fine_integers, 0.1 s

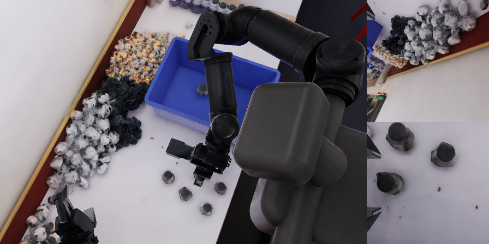R 199 -43 73, 6 0 -100, -1 -100 0, 67. L 472 184 303, 50 -72 -48, 49 -23 84, 105. Camera 166 212 1195, 13 -33 -93, -93 -37 0
19912,-4333,7339,-31362,148,-970,6731,47226,18395,30301,18847,8850,1988,10509

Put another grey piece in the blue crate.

20310,-4266,6432,-31334,132,-1000,6796,47201,18378,30290,18859,8845,1982,10510
